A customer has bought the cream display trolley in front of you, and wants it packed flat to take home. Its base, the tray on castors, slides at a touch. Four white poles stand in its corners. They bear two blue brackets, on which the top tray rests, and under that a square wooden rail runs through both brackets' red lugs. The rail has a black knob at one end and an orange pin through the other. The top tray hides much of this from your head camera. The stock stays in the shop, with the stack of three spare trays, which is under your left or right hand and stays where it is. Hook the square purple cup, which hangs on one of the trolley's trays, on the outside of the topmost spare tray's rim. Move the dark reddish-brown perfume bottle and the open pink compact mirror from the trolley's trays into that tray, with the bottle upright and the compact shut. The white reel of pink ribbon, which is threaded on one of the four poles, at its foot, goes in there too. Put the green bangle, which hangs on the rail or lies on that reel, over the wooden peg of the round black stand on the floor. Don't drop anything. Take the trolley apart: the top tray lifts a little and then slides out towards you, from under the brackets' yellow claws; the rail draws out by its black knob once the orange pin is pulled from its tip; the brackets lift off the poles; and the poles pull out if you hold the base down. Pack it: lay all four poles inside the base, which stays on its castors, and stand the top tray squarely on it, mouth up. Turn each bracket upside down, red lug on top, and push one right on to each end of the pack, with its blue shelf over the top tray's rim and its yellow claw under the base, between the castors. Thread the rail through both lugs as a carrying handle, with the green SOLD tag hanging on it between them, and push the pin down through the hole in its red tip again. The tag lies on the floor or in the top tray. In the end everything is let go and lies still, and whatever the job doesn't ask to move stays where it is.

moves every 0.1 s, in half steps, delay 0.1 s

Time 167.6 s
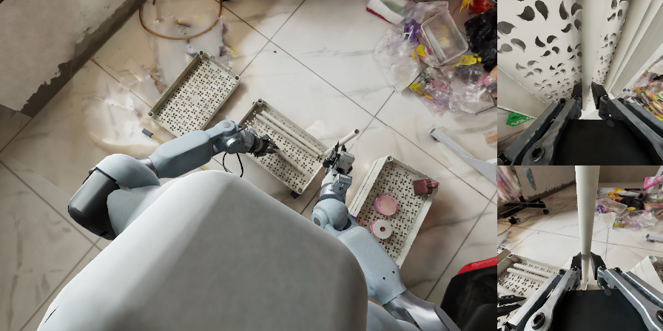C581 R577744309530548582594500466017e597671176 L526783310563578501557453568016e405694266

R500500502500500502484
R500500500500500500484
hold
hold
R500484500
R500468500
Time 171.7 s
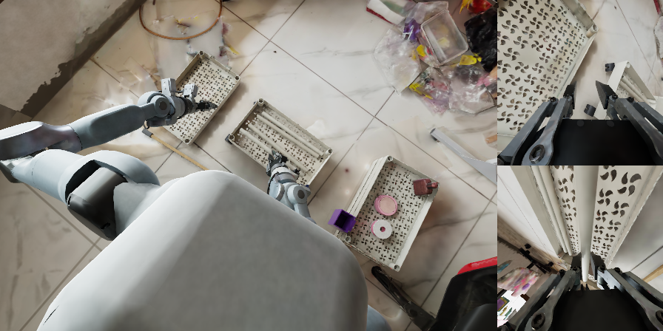C581 R518771305488577562447548430017e546698171 L460772353549581532587451489036e370657279

R499578494 L437512541521512511500
R503550494 L437514541521512513500
R504518498 L439516537521512511500
R503498504 L437516537521512511500
R502498504e520500504 L435516538521512513500
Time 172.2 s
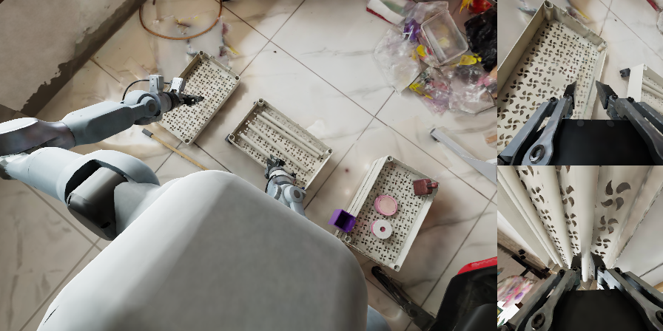C581 R517783304488579561446546430017e543699173 L446774364547577543588463470036e369654280

Re524498505 L437514539521512513500
L439512541523512513500
L438512543523512513500e504512497
L438512543521512513500e508518497
L462506528513506506500
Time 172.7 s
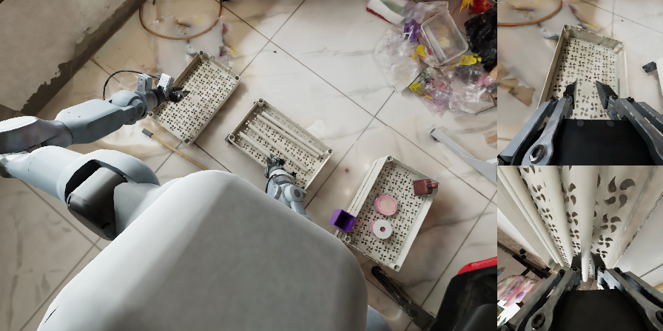C581 R517782305488578561446547430017e545699173 L431777373545573551586480453036e369654281

L466504528513506506500
Re514498504 L468504528513508506500
Re516498504 L462508528513506508500
L478504517507504505500
L485504510506504503500
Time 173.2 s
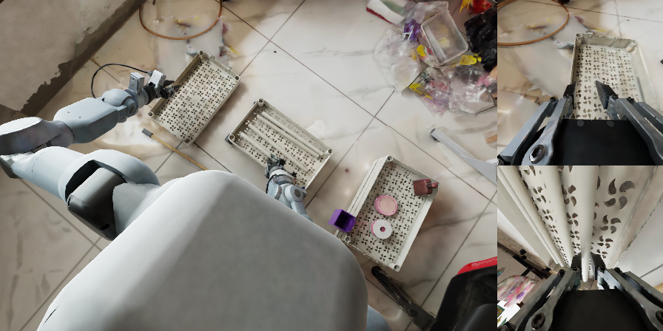C581 R518783305488578561446547430017e547698174 L423778380544570557584491446036e371657281

L484502514508504503500
L482504514507504505500
L487504510506504503500
L491502511506502503500
L489504511506502503500
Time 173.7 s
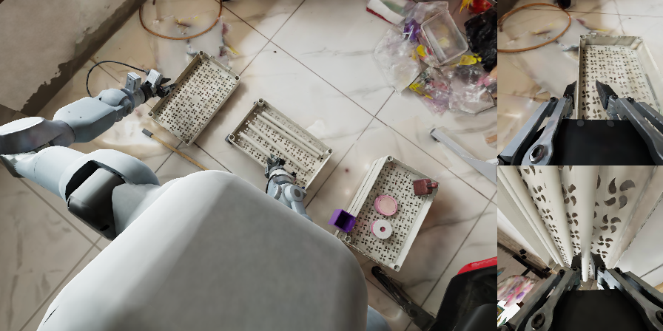C581 R518783305488578561446547430017e547698174 L419779382544568559582497442036e371658281

L491502509
L489504509504502502500
L495502507
hold
hold
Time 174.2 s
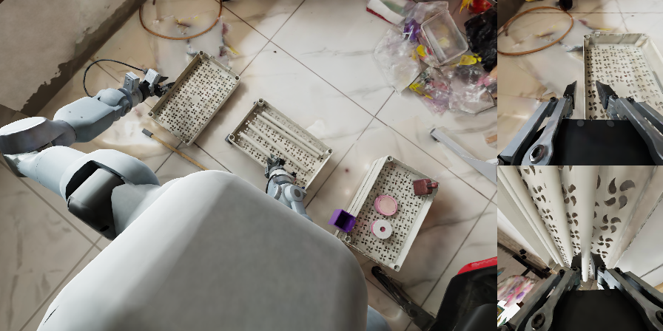C581 R518783305488578561446547430017e547698174 L416779384544567560581500441036e373660282

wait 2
L502524502
L501546506
L501560508
L500560516
L500546516
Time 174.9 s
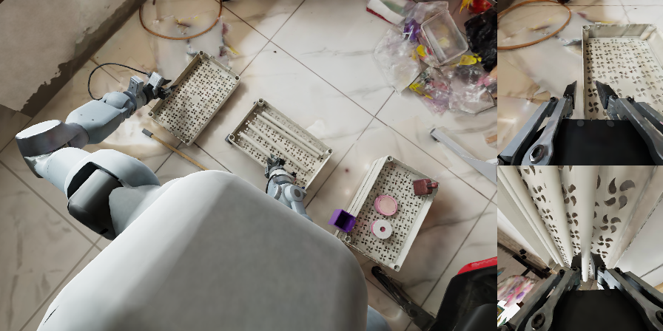C581 R518783305488578561446547430017e547698174 L418788385545567560580500440036e378667282

L499530512
L495514507500498500464
L498508504500500500464
L500504502500500500475
L500500502500500500494
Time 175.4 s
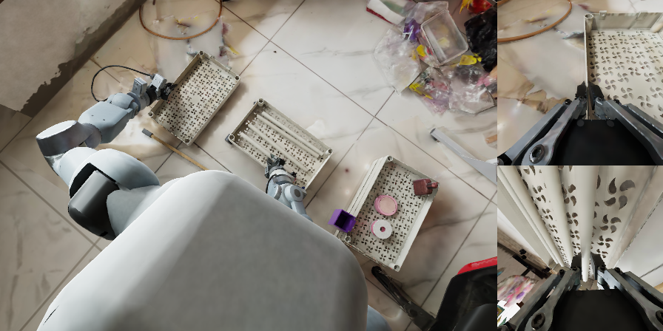C581 R518783305488578561446547430017e547698174 L418794387544567560581500441004e384673284

hold
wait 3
R500500500500500500514 L502470500
R500500500500500500512 L504440500
R500500500500500500510e512498503 L506434501
Re512498503 L533442496499510494499
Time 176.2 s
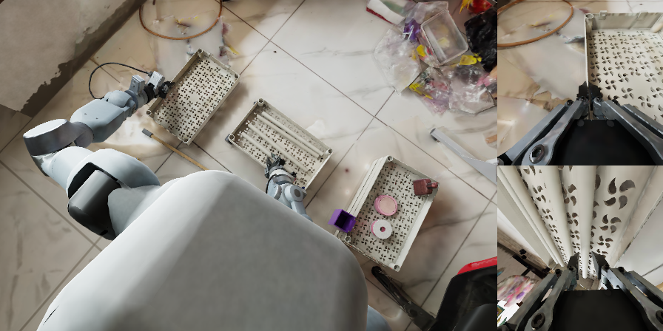C581 R518783305488578561445546430026e547698174 L417788387543567560581500441002e379668284

L552448488493520491499
L537464496495514493499
R501470494 L532470500499510494499e496492502
R503440488 L544474489497514494499e498496500
R499440492 L541474491499514494499
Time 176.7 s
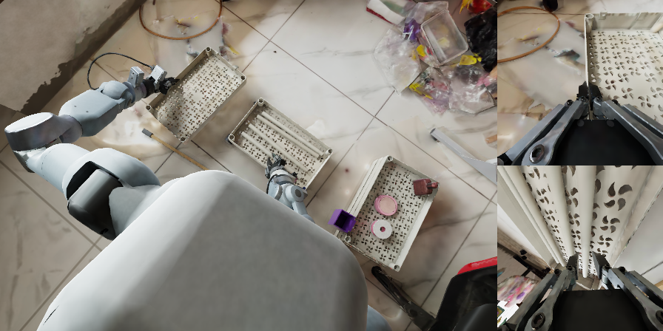C581 R518779304489579561445546430027e549698173 L426779384553567551573494432002e375661285

R501440488502496500533 L543474491501516494499
R508436483500492496533e508488471 L552474488501518494499
R509448491502494496523e495492475 L545478493500514496499
R521458490505484493507 L548480490500514496499
R541462481506472483500 L556480483500520496499
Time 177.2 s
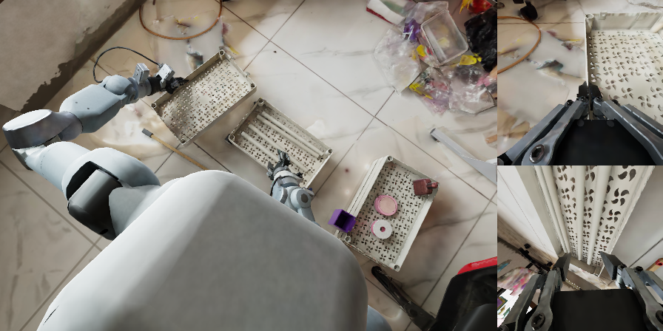C581 R520766301487578561451548428058e554695168 L436774381562565543563491423002e375660286

R555458480511468477500 L571478478503524494499
R547456481511468479500e564462473 L571476480503522494499
R545464477511468477500e560458471 L571480478502522496499
R547466477513468477500 L571482476502524496499
R548472474513468477500 L571484476504524497499
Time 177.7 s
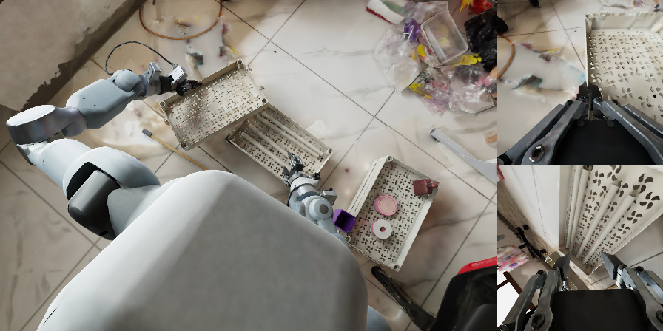C581 R532757295484576563482561423059e570685162 L452770375571563531547490412002e377661289

R547474476513470477500 L573484477504522497499
R545476475513470477500 L576486475502522496499
R543478475513470475500 L576486475502524496499
R541482475513470475500 L573488477504524497499
R537484474513470477500 L571488476504524497499e525524509
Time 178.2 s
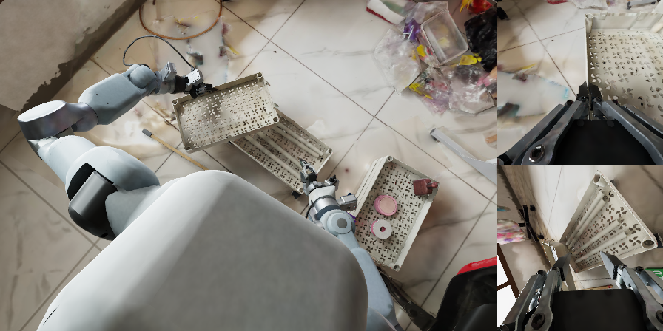C581 R543751289481571567517570431059e585671156 L468768368577562517528492404002e381664293

R538488472513472475500 L573486477504524498499
R534490470513472475500e526448481 L573486481504522498499
R528494469511470477500 L573484483504524498499
R532494472511472475500 L573488477504526498499
R535494476511472473500 L571490478504524498499
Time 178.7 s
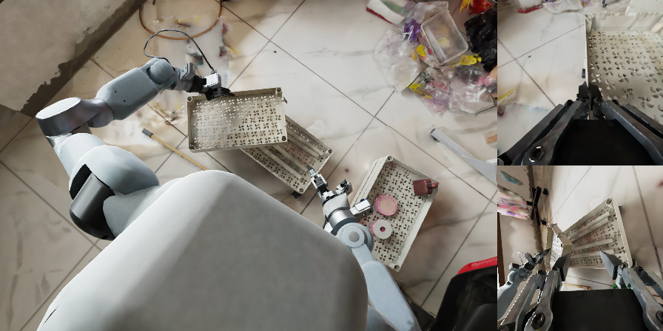C581 R552747283478567571549571449059e594657152 L485767362579562502506495400002e388669297

R527496473511472475500 L571490480502524500499
R525496475511472475500 L571490480502526500499
R525498475511472475500 L571490482504526498499
R525498479509474475500 L569492482504526500499
R524498481509474475500 L569494480504526500499
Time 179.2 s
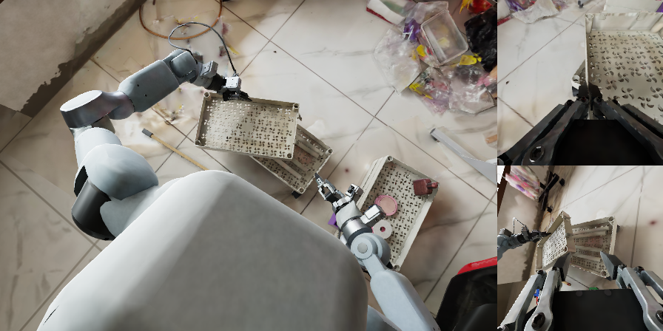C581 R559745278475564573574561472059e599646151 L502766355577562485482498402002e399673303

R522494485511472473500 L573492483502526500499
R524496485511472473500 L571492482502526500499
R520496486511474475500 L571492482504526500499
R520496488511474473500 L569494482504526502499
R517496490509474475500 L567496482502526502499
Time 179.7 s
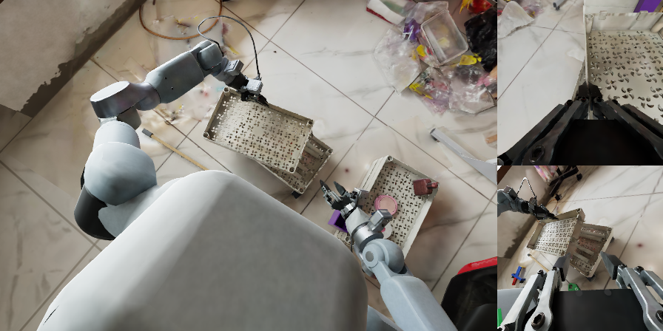C581 R564743274472563573590543499059e602639151 L518765349570564469460499409002e414676311

R515496494507476479500 L560496485502522500499e576508521
R512496497506484485500 L541498493502514500499e555506513
R508498497506486487500 L533500492502512500499
R507500495506486487500 L531500494502512502499
R508498497503488488500 L531498492500510500499
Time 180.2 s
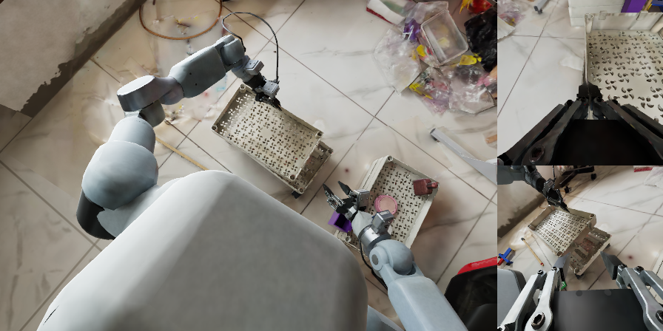C581 R566742273469563571595527518059e604636152 L530765345563566459445500416002e429677315

R506498497503492492500 L525496495500508500499
R504500498503494492500 L516500498500506502499
R504500498503494494500 L516500498502506500499
L512498497
R508498497504486486500 L504498498
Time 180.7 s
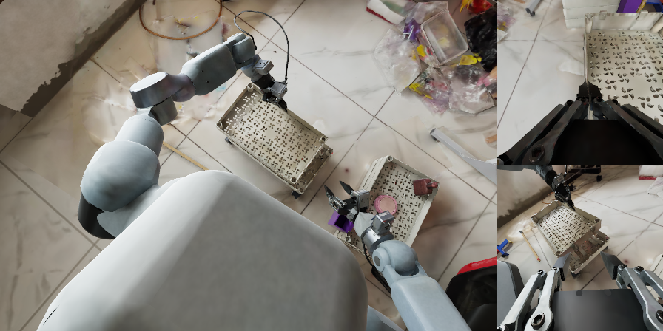C581 R567741273468563571595521525059e604634152 L535765344559567455440500420002e436677317

R511496495509476477500 Le501490510
R512496497511472475500 Le501488512
R510498497509472475500
R508498499504484484500 L502496502
R506498501501496494500 L504496502
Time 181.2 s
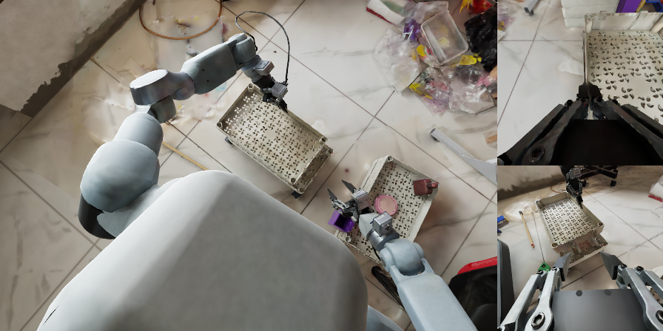C581 R569740272465564569590501544059e605633152 L535766343559567455439500421002e436676318

L504496502
hold
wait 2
L513504490
L527512479
L536516468
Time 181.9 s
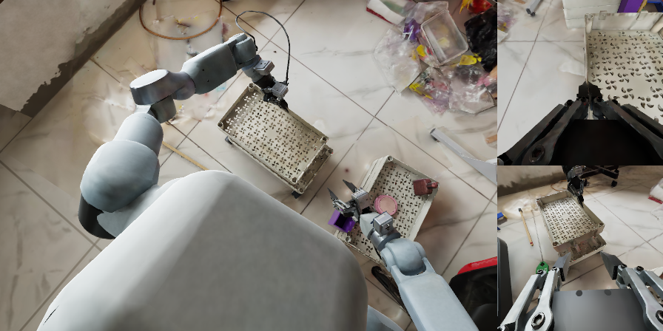C581 R569740272466564568589500545059e605632152 L537766343560567456440501420002e436676318

L534518466
L517514478
L514512484
L514514484498500502499
L516512482
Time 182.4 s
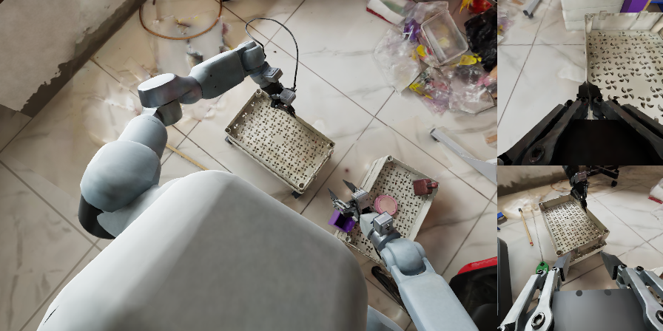C581 R569740272466565568589500545059e605632152 L543768338560567455439501420002e440677317

L512512485
L505508493
L501512494
L498516496
L498520496
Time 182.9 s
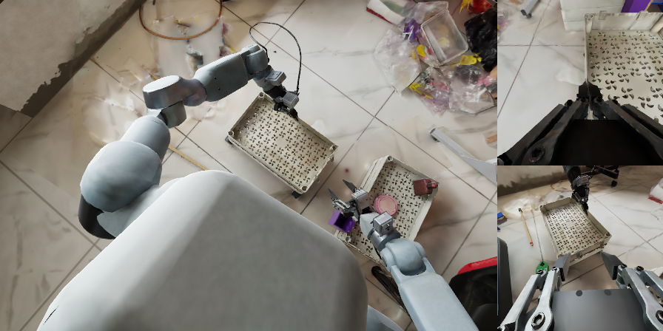C581 R569740272466565568589500545059e605632152 L546770336560566455439500420002e442678316

L498516498
L498510498500500502529
L500506500500500500529
L500504500500500500523
L498504500500500500507
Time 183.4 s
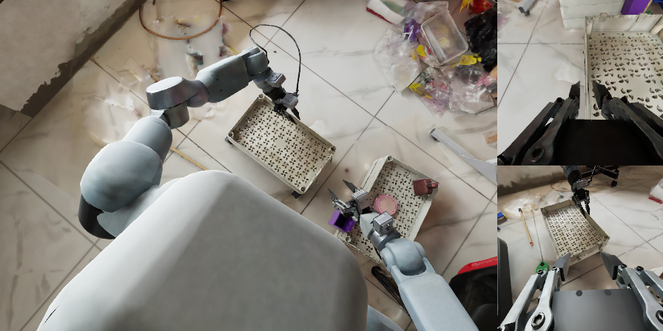C581 R569740272466565568589500545059e605632152 L546772336560566454439500420026e444679316

hold
hold
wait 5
R496514479495492491528 L494472503
R495528459490484481528 L489444507
R492526463492486483521 L491442507
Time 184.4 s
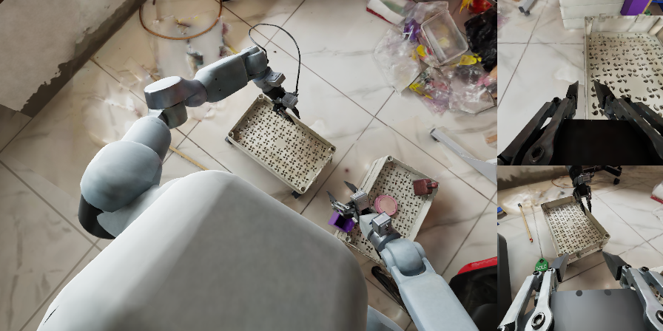C581 R569742269466568565587496549074e605632152 L544770337559567455440499420030e442678316

R489526458492484483506 L484444502504504500540
R489534444489480476500 L470440496508506503540
R491522461492486485500 L476458499506506503540
R487520460493484487500 L465478486513510506530
R491528444491478477500 L444490479523514509518
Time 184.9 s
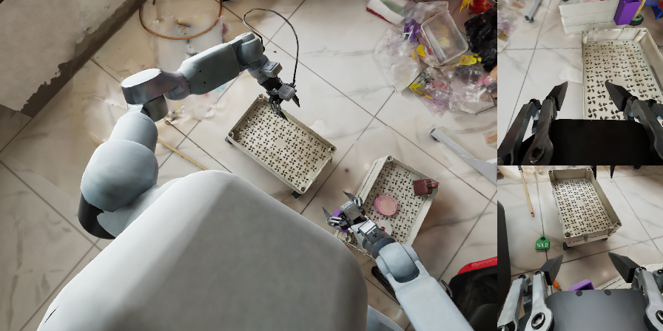C581 R568749259470578556577485562087e606628152 L539758338557570457437502422075e429674318

R486534430489476474500 L431486473529518510509
R482530431491474477500 L434488464529518512500
R486532430491472475500 L437490458527518511500
R488530430491474475500 L437492456527518511500
R488530430491474477500 L435496458529518512500
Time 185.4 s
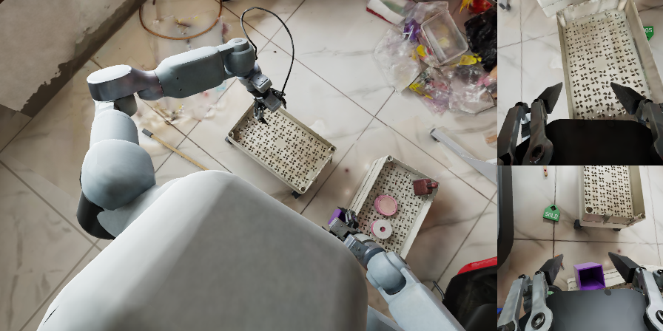C581 R567757243480588543556474579087e606625152 L522756334544585470427514433088e412667318

R490530430491474477500 L437498454529518510500
R493530429491474477500 L435502454527518511500
R493528427493474477500 L433504454525518511500
R495528425493474477500 L435506456525518511500
R495530423490474479500 L433508456525516511500
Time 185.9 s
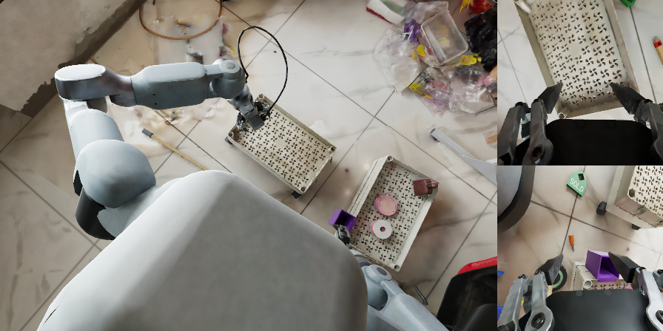C581 R567764227492594534528469591087e606624152 L505757327531594488417521449088e398659315

R497528425490474479500 L435510456525516511500
R499528425492476479500 L435514458525516513500
R501530424492476479500 L435516458523516513500
R503530422490476479500 L434518460521516511500
R505528422490476479500 L430520463521516511500
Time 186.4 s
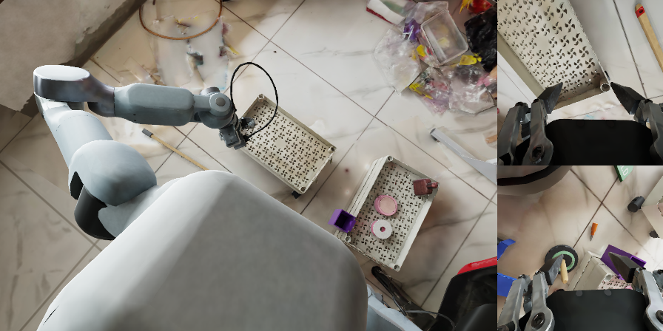C581 R569770210505596529499471596087e605625151 L489760320521597508409522466088e389654312

R505526422492478479500 L430520463521514511500
R508526420492478479500 L430520463519512510500
R508526418492478479500 L430522465517512510500e471490474
R510524419494478481500 L427522469517512510500e471490472
R512522417494478481500e482514480 L425524469515512510500
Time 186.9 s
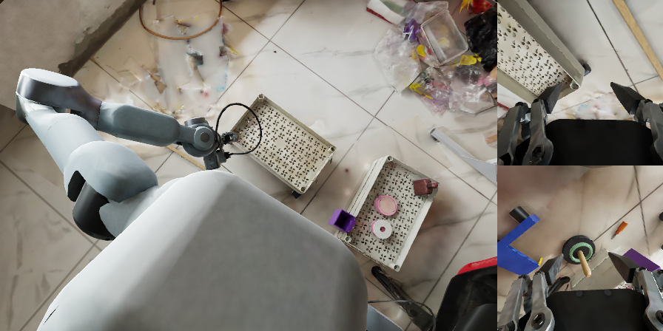C581 R572776193519594528473478594087e603629148 L472765315515596526404519482088e382650308

R516520417494478479500e470510464 L427522471515512508500
R516518417494480479500 L427522471515510508500
R518516416494482479500 L425522469515510508500
R522514414494482479500 L425522471513510508500
R525512412496482479500 L419524474513508510500e475492471
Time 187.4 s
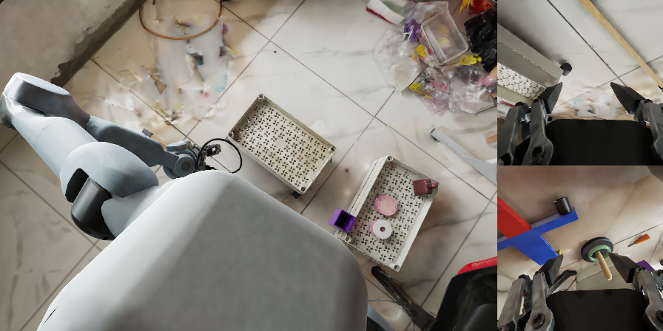C581 R576779176530590531451486586087e594631139 L456769310513591539401516495088e377647303

R525510412499482478500e420492432 L420522476513508508500e476494469
R525506412499484478500e408490430 L420522476513508508500
R527504409498486480500 L420520478513508508500
R531500411500486480500 L421520474511508505500
R531498413501484478500e380496443 L419518474511508505500
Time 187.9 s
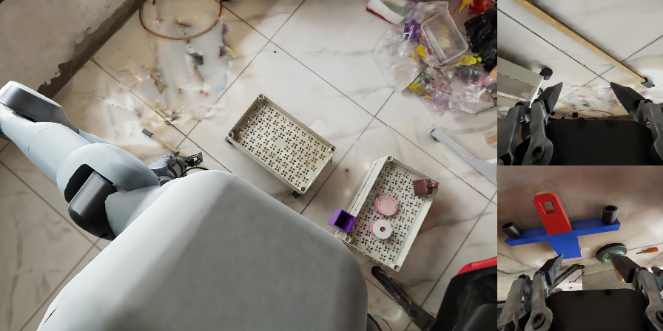C581 R580781159539583539435494576087e575630124 L438774306512586550401511505088e373645297

R522500438498494486500 L418516476513508506500e460494431
R516502464495502493500 L416516478513504506500
R509500495e461496487 L416516476511504505500
Re450496484 L416514478511504505500
R505498493 L416514478511504505500
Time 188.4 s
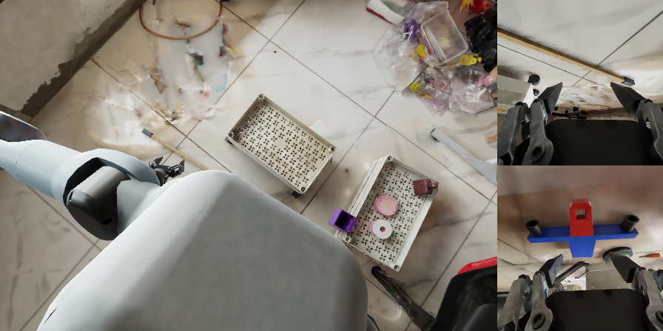C581 R583781151543580541431500572087e558630117 L421777300515580559401508514088e365643281

R507498495 L416514478512504503500
Re459498491 L414510479512504503500e477484386
R498500496e445498487 L410510479511504505500
R503498494 L410510479511504505500
R506498497 L416508480512504503500e503492377
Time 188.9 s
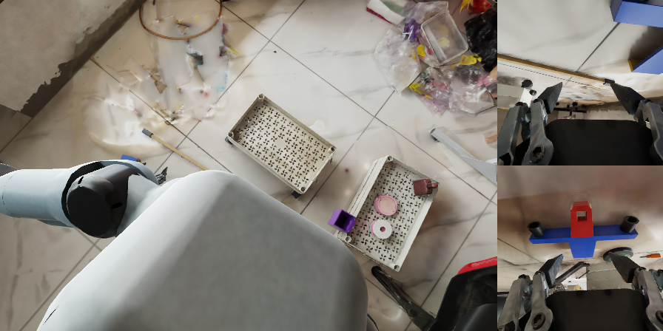C581 R583781150544580541431500573087e548629114 L404780295518574565402506520088e360641256

Re460502495 L414506478512502503500e514496369
Re448504494 L408506477511502505500
R505498495 L410506479511504505500
R506500497 L416504478512504503500e549520381
Re468504498 L418502480512500503500e556528384
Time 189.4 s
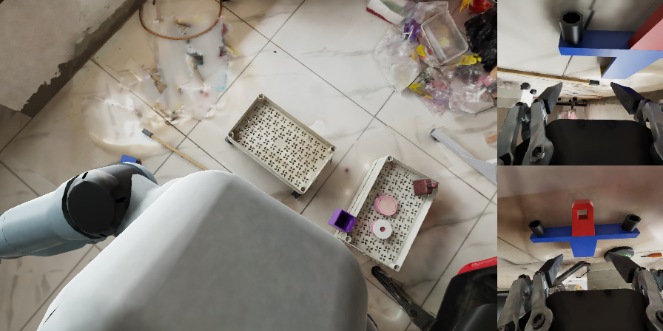C581 R584780150544580541432500573087e541630113 L388782289522567571404504526088e364641229

Re458506497 L433502488507498505500
R504498497 L448500496506500503500
R506498499 L466498498508502499500e540530456
L461502493506500501500e544534451
Re470506500 L460502495506498503500
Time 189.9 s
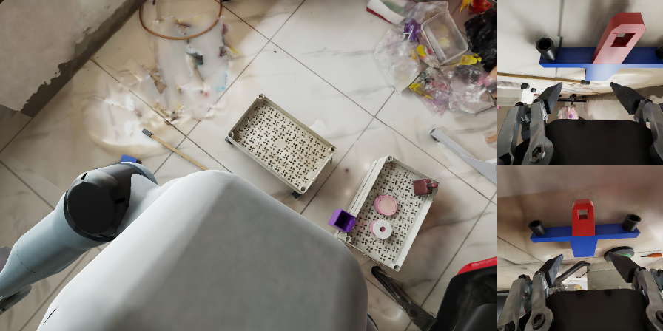C581 R584780150544580541432500573087e536630113 L376783284523563574404502528088e374647212

Re464508502 L468498502506498503500
R504500498 L480500500
R506500503 L484500498504500500500e526522481
L484498500e528524481
Re478506501 L480500500
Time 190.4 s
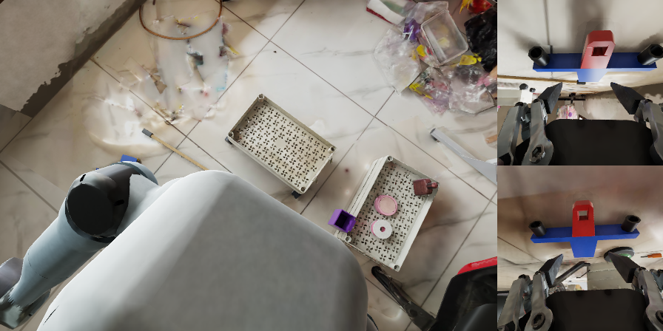C581 R583780150544580541432500573087e532631113 L371783282523561576404501529088e380652206

Re473508503 L480498502502500500500
R506500499 L490498503
R506500501 L493498505e513512493
L499498506e511510493
L499498506
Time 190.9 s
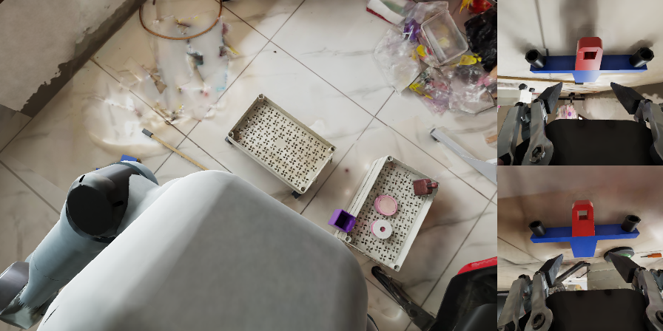C581 R583780150544580541431500573087e529632113 L368783282523561576404500529088e383655205

L500498504
L500498504
L500498504
L500498504
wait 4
R509514507 L504512517
R516530514 L508524531
R522538521 L511530542
R522540519 L511532540500498500500e518540514
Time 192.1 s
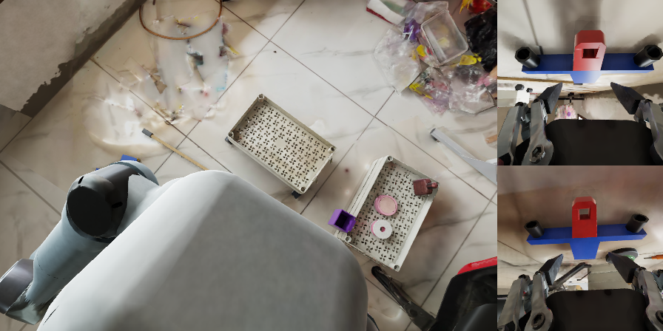C581 R586784151544580541432500573087e530635114 L369786286523560577404500528088e384658206

R518532514 L509526529e521536507
R512524514 L505518525
R505514509502498502460 L501512512500500500460
R502508504502498502460 L500508504500500500460
R502504500500500500460e488506503 L498504500500500500460
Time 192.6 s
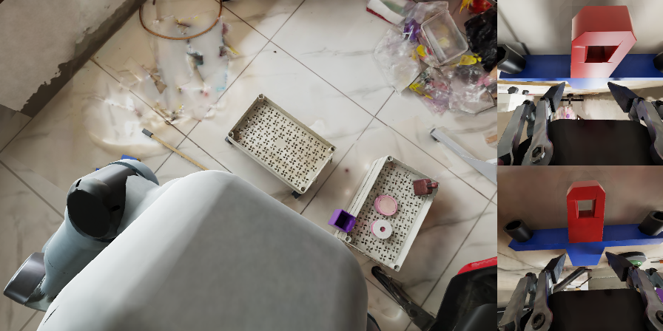C581 R589790155543580541431500573071e531642116 L371790292522560577404500527071e387664209

R500502500500500500465e486506502 L500502498500500500465e509506495
R500502500500500500465 L500502498498500500465
R500502500500500500464 L498502498500500500465
R498462502 L500464498
R498422504 L504426498
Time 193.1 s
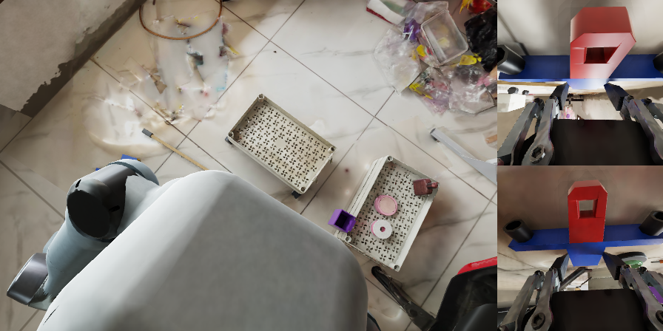C581 R589789155543580542431500573064e530641116 L371790292522560577404500527064e387663208

R492412517499508510490 L519424508492494499490
R488424531497516522490 L538446519483486494490
R491444539500512518490 L545462524489492493490
R491448543500512516490 L549466528489490493490e474448497
R483448544500516520490 L549474524479484493490e467444506
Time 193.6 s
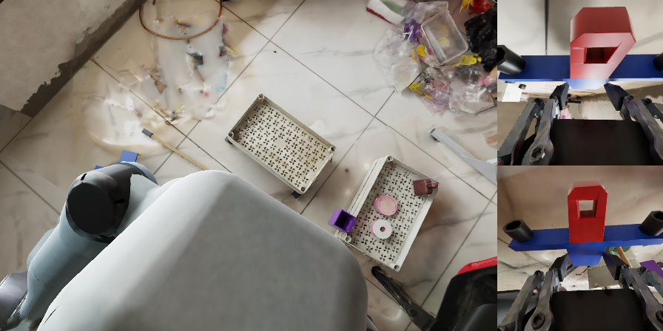C581 R587774159537586535440493579064e531625112 L376778295517567572402505519064e385650199

R483444560501516522490e527448497 L577472529475488489490
R486446565501516522490e526456499 L580472536477486487490
R484450567501514522490 L574476537477484487490
R484452567499514522490 L570478539477486487490e470488531
R488456569499514522490 L570480541479486487490e467498540
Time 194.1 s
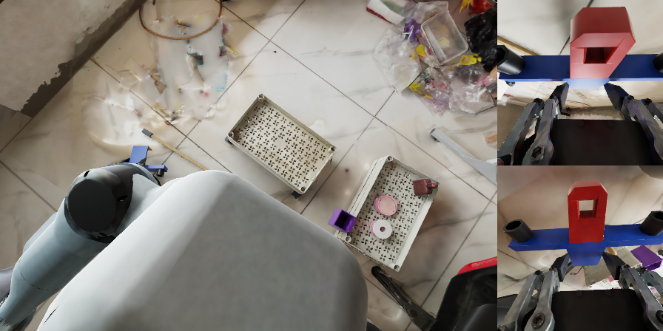C581 R582762171523593529456483588064e535616112 L390774301513581558401516500064e380643201

R489458573501514522490 L572486537477488489490
R489462573502514520490e502522500 L574492535475486487490
R491464577502514518490e506530501 L575488547477486487490
R490464579502514518490 L571488549477486487490
R490466579502512520490 L571490549479486487490
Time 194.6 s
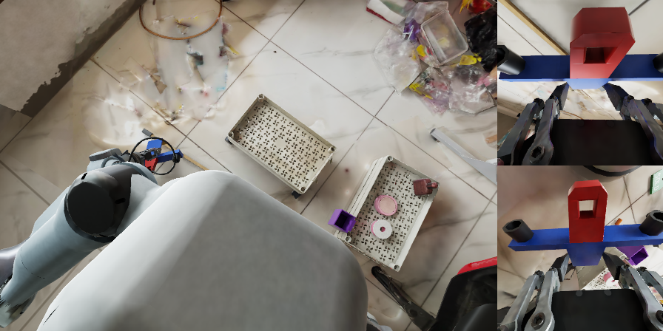C581 R578754186508596525474478594064e538618112 L406773308514591539404523481064e376649210

R492468580502512520490 L568490551479486487490e481546574
R495470578502512518490e571524511 L568492551477488487490e471536593
R493474578504512519490e581520516 L565496546477490489490
R491476573502512520490 L568502540475488487490
R491478573500512520490 L565504542475488487490e485530605
